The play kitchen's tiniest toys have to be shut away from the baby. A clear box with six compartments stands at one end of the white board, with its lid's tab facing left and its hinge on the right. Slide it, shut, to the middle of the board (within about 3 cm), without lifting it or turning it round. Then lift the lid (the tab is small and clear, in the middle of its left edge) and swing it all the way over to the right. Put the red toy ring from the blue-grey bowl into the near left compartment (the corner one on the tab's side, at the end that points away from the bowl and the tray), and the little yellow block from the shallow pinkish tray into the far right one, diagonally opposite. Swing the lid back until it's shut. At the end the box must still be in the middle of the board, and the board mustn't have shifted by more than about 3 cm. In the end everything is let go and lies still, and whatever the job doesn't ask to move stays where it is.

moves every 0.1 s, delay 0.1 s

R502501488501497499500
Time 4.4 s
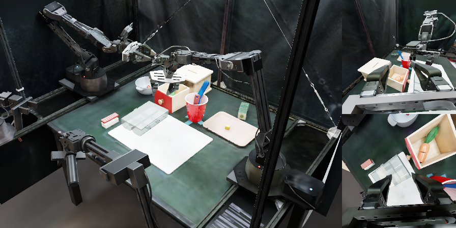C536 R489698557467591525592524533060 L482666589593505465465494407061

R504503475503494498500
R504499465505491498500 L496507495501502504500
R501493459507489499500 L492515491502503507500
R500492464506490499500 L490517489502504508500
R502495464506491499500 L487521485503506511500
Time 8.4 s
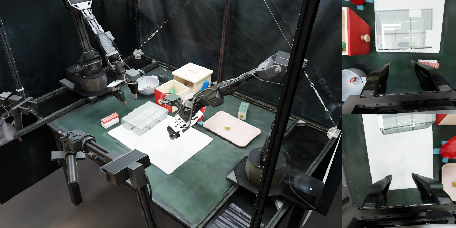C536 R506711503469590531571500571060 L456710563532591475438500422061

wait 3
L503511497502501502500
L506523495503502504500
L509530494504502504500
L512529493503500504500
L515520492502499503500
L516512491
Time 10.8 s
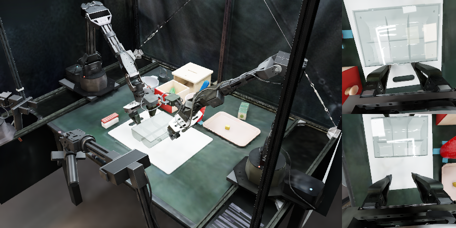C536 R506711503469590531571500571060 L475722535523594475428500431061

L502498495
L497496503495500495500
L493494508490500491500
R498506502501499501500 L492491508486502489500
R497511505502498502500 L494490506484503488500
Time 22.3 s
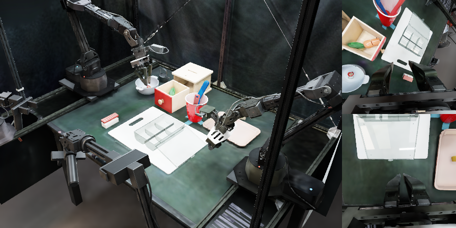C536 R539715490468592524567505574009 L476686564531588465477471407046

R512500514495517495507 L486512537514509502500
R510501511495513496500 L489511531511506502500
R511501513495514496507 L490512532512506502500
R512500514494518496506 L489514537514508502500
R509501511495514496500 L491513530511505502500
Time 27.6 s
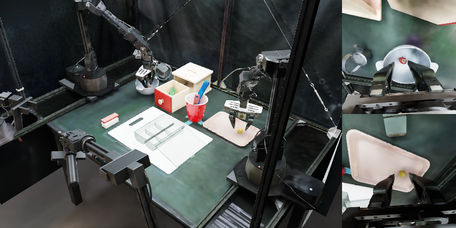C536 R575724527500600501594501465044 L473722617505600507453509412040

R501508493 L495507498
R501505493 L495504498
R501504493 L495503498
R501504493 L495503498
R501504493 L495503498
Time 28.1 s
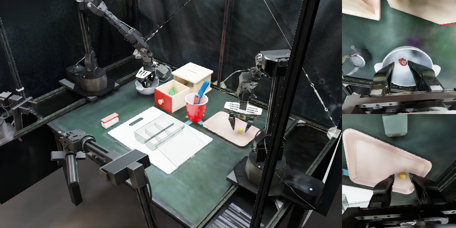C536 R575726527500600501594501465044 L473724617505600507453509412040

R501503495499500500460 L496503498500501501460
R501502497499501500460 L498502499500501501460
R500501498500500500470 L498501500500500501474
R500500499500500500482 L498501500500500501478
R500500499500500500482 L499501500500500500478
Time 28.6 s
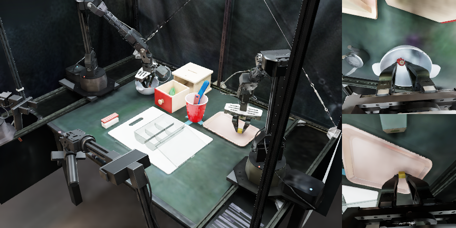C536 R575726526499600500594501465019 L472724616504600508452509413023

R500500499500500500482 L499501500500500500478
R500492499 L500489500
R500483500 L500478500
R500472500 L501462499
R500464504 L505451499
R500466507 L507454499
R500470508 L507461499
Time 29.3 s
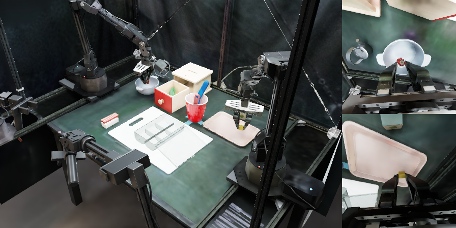C536 R575719523499600498594500465019 L470714616502600508452508412023

R500480508 L506475500
R500487508 L506485500
R499491508 L506491500
R500493508 L507492499
R500493508 L507493499
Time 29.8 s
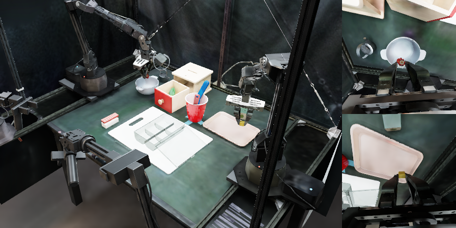C536 R575715523499600498594500465019 L470708616501600508452508412023

R500493508 L507493500
R499494506 L505495500
R499496504 L503497500
R500498502 L502498500
hold
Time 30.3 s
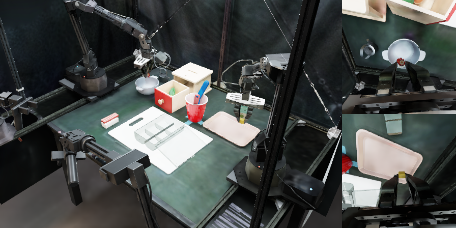C536 R575713525500600500594500465019 L472706616504600508452509413023

hold
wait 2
L495499490499501501490
L491497479498502502490
R496500492 L487496467498503502490
R492499484 L484496462497504503490
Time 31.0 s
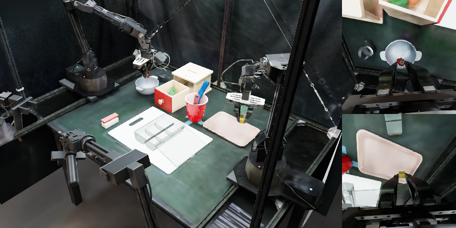C536 R575712526499600501593501465019 L470704610503600506450507413023

R490499478 L483496461497504503490
R486500471 L483497462497503503490
R485500467 L484497461497503503490
R484501464 L485497460497503503490
R489502474 L491497472498502502490
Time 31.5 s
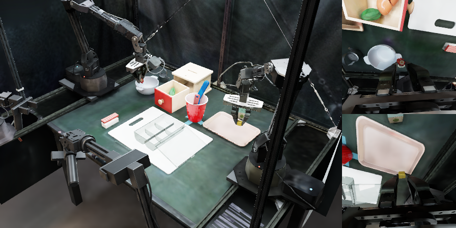C536 R570710516499600502593502464019 L464702593500600501445501416022

R489503475 L493499472498502502490
R487502474 L495501467498502503490
R484502470 L495502459498503503490
R489504477497498499490 L495502470499503503490
R493505483498494498490 L498503471499502502490
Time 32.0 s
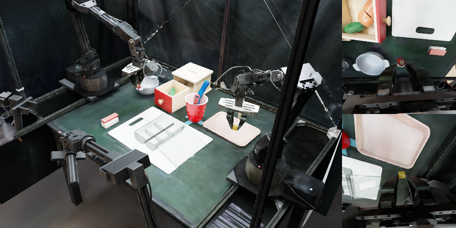C536 R564709508498600502593502464019 L461702579498600497441497419021

R495505486498490497490 L501504467498501502490
R494505485498487497490 L502505462498502502490
R494504486498485497490 L504506459498502502490
R495505487498484496490 L506506459498502502490
R495505488498484496490 L507507461499502502490
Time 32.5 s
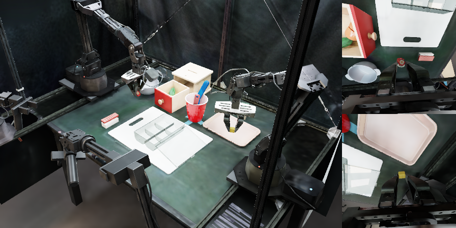C536 R561709505501600503598500478019 L463703565496600495439493421021

R495505488499484496490 L508507461499502502490
R495505488499484496490 L509507460498502502490
R496505488498484496490 L509508462498502502490
R495505488498484496490 L510508461
R496505488498484496490 L511508461499501502490
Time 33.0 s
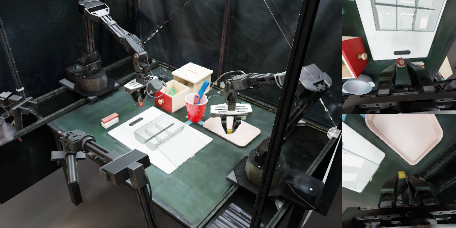C536 R558708502504600504600496502019 L468706547493599492437489423021

R496505489499484497490 L510507462498502502490
R496505489499484496490 L509507462
R496505489499484496490 L510506460498502501490
R495505490499484496490 L509506461
R495505490498483496490 L509506462498501502490
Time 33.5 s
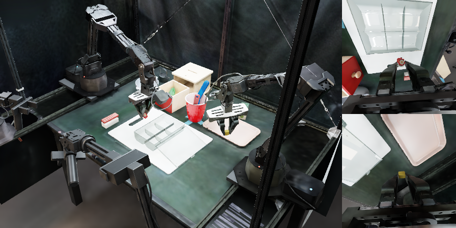C536 R555708500506600507597492524019 L473709530491599490434486426021

R496505490498484496490 L509505465498501502490
R496505491499486496490 L508504469
R498506493499490496490 L505503478499501501490
R497506492499487496490 L504501481
R496506492498485496490 L503500483
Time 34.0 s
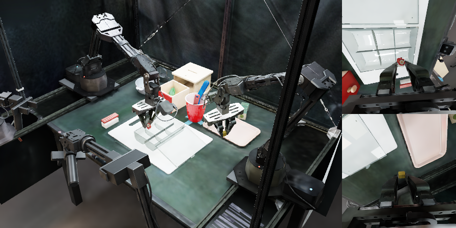C536 R552708499508599509590489541019 L477712518488599488433483427021

R496506491498485496490 L502499485499501500490
R498505493499490496490 L501498490
R497505493499489496490 L500498494
R496505492499486496490 L500498498
R496505492499485496490 L499497498
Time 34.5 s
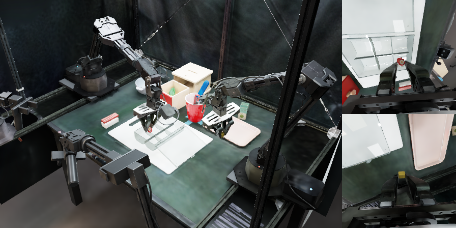C536 R550708497509599511582487555019 L477713514488599488433483428021

R495505493499485495490 L499497499
R495505492499485495490 L499497498
R496505493499487496490 L499497499
R497504495499491497490 L499497499
R500504497499496498490 L499498500
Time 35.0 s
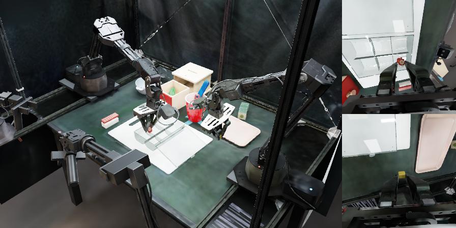C536 R548708495510599513570484570019 L477713514488599488433483428021

R500504497499498498490 L499498500
R501504498
R501504498 L500498500
R501503498 L500498500
R500502498
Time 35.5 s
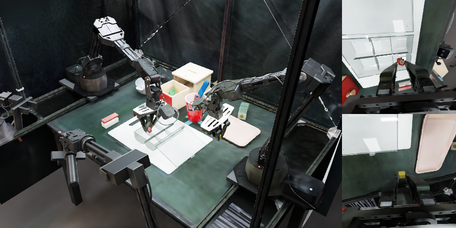C536 R548709495511599513568483571019 L477713514488599488433483428021

R500502499 L500498500
R501501499
hold
hold
hold
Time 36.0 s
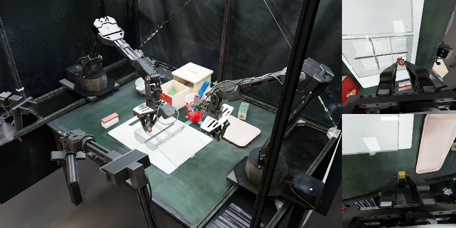C536 R547709495512599512567483572019 L477712514488599487433483428021

hold
L497506501
L494512503500502500490
L493515503
L494515502500503500490
L496513501
L498513500
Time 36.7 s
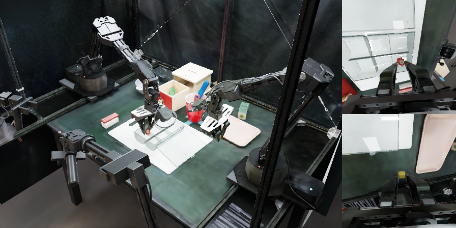C536 R547709494512599512567483572019 L475716515488599488432483429021

L499514500
L498517500
L498515501
L498514502
L498511502
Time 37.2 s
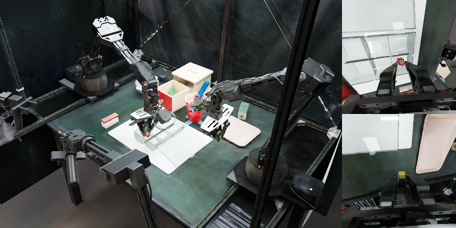C536 R548709494512599512567483572019 L475719514490598486431483429021

L498511503
L498510502502501502514
L498511503502501502508
L499507502501500501505
L500503501
L501502501
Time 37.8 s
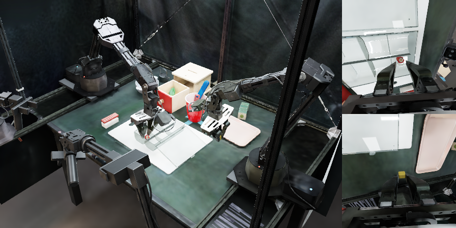C536 R548709494512599512567483572019 L475721514488599487431483430029

L500502501
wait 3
L501492501
L502484502
L502470502
L504457500
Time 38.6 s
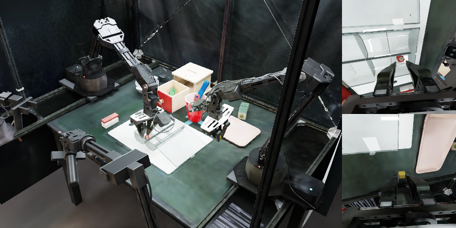C536 R548709494512599512567483572019 L473721516486598490431483430029

R492500505 L498456509496499493500
R484500509 L490462519494498489500
R481499512 L486472521494498488500
R475498516 L482479523494498488508
R469498519 L477484525494498487508
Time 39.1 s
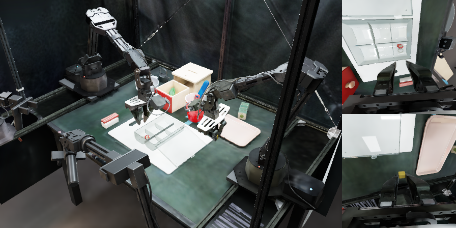C536 R544710497513598512567483572019 L470708523496599485431486429030

R467498520 L477485526494498487506
R466498521 L476486527494498487506
R465498521 L476487529494498487505
R466498520 L476488528494498487500
R465497521 L476489528494499487505
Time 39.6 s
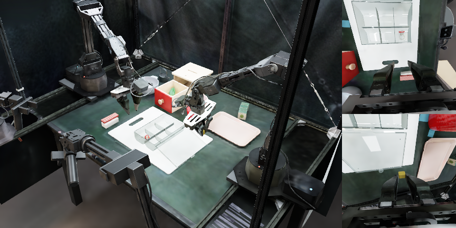C536 R530710505513598512567483573019 L459702536517596476432493427041

R463497522 L476490529495499487505
R467497520 L479491526495499488500
R466498521501502501490 L483493521496500490500
R465498522 L486496517498500492500
R470497520 L491497512499500494500
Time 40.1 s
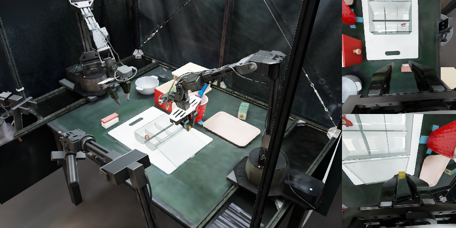C536 R518711513513598512567482572019 L450698547531590470433498425045

R475498518 L495500506500500496500
R478499517 L498501502
R481499516 L500502500
R484498515 L500502499
R487497514 L500502499
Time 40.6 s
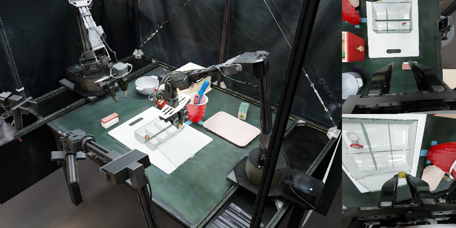C536 R509713519514598512567482572019 L448697549535588469434500425045

R489496513 L500502499
R491496512 L500502500
R492496511 L500502500
R492496512
R492496512
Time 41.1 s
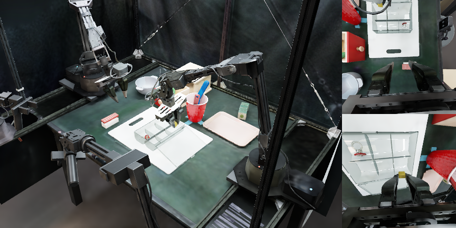C536 R505714522514598512567482572019 L448698549536588469434500425045

R494495510
R495494508
R497494506
R497494506
R497494506
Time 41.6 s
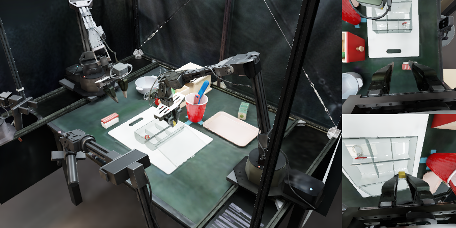C536 R504714524514598512567482572019 L448698549535588469434501425045

R498495504
R499496502
R499497502
R500497501
R500498501
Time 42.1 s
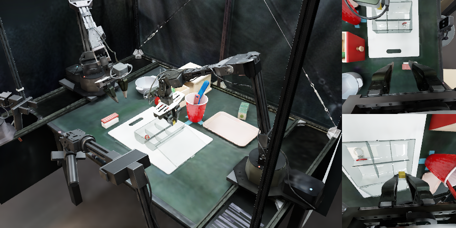C536 R504713525513598512568482571019 L448698549535588469434501425045

hold
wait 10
R500506500
R501513501
R502517502
R505521501
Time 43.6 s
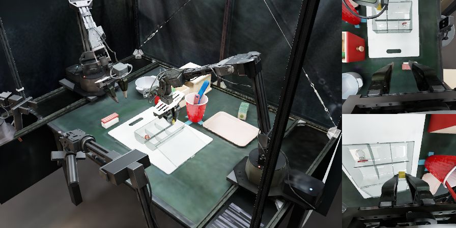C536 R503714526510599514568483571019 L448698549535588469434501425045

R506523499
R505522498
R505522498
R506522498
R506518497
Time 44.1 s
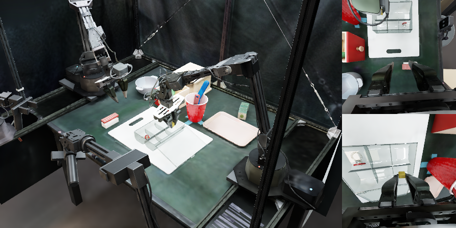C536 R503719527510599514568483571019 L448698549535588469434501425045

R506514497
R506512497
R505511497
R506511497498501498514
R506511497498501498508
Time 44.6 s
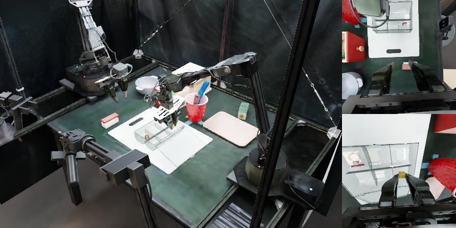C536 R504720527510599513568483571020 L448698549535588469434501425045

R504507498499500498506
R502504498
R501503498
hold
hold
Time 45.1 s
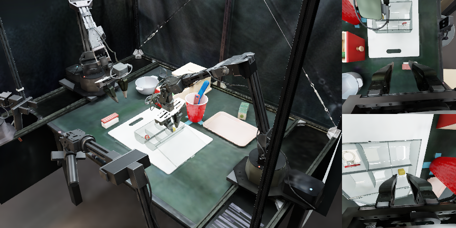C536 R505722526512599512568483571027 L448698549535588469434501425045

hold
R499491499
R499482498
R497468497
R492456497
R488460488509499501500
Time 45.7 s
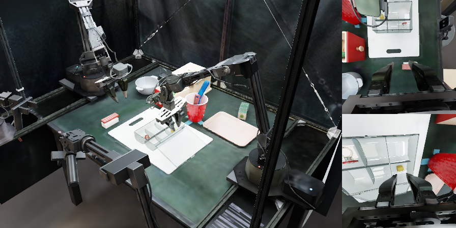C536 R507719525515598511568482571027 L448698549535588469434501425045

R487470479516499500500
R485480469521498498506
R488487464522498496506
R490490464523498495507
R492490464523498495500
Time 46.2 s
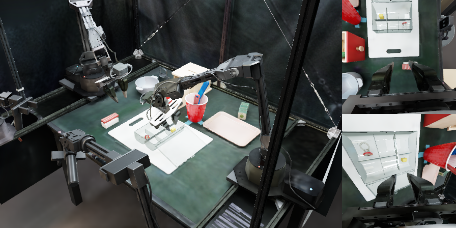C536 R502710512520591537568460561033 L448698549535588469434501425045

R492490465523498495506
R493493465523499494500
R494496465523499493506
R493495464523499493500
R492497467523499494506
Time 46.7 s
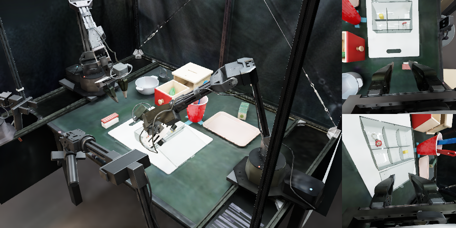C536 R499708497528571564564436543042 L448698549535588469434501425045

R490498470523499495500
R492504476516499496500
R493507482508499499500
R494508487503500501500
R495505491
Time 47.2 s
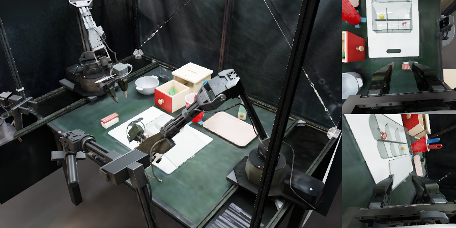C536 R498711487531556577560425530046 L448698549535588469434501425045

R495505492
R496505493
R495506494
R496506494
R495506494
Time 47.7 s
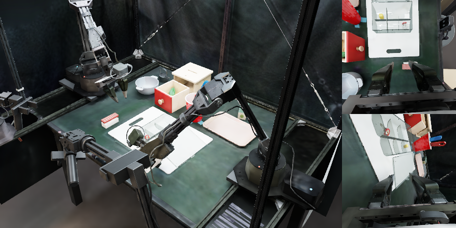C536 R498714485532555577560425529046 L448698549535588469434501425045

R495505494
R495503494
R496500495
R496499496
R495498497
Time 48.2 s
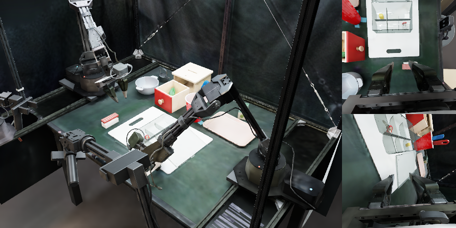C536 R497717484532555577560425529046 L448698549535588469434501425045

R496498497
R496498497
R496497497
R496497497
R498498499
R498498500
hold
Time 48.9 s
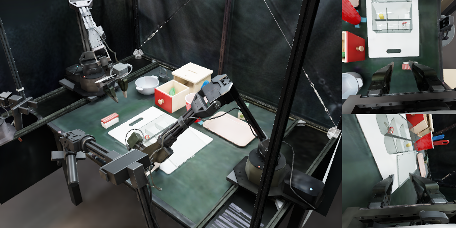C536 R496716484531556577560426529046 L448698549535588469434501425045

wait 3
R503506503
R506513507
R510513510
R513509512
R514505514
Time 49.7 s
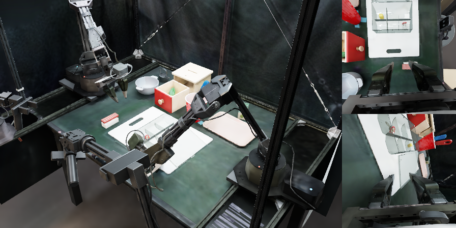C536 R497719485529556578561426530046 L448698549535588469434501425045

R514502514
R510496509499499492500
R506489505498498485500
R504486503497498480495
R501487501496499480495
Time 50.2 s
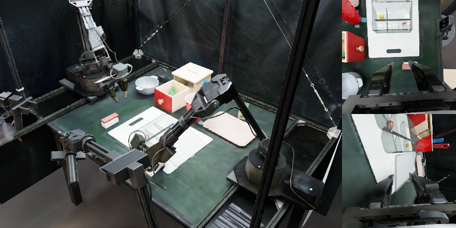C536 R500718488534553578550420532045 L448698549535588469434501425045

R501490502495499479494
R501490502494499479500
R501491503491500480494
R500491504489500481495
R499491505487500482493
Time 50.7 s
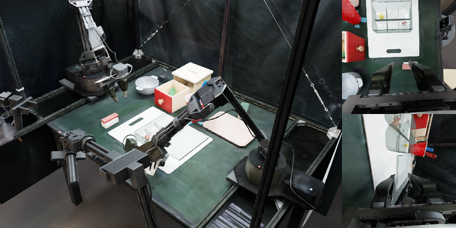C536 R499712487547548574518412544035 L448698549535588469434501425045

R499492505486500483495
R498492505485496486494
R498493505485493489500
R496492506484491491494
R494488506483490492495
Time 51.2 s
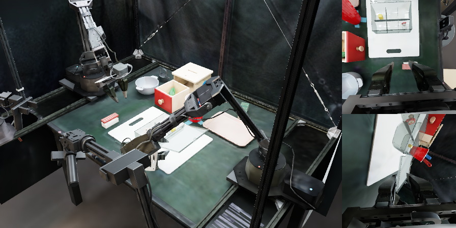C536 R498710488552551568493423563026 L448698549535588469434501425045

R493487508483490493495
R493487508484490493500
R493488509485489493500
R492488509486488493500
R491489509486487494500
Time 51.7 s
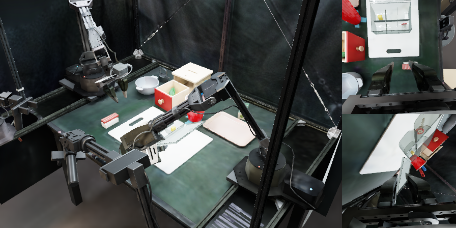C536 R495707490548559565469443576022 L448698549535588469434501425045

R491489509486486494500
R491489510487486493500
R492489510487487493500
R492490510488487492500
R491490510489486491500
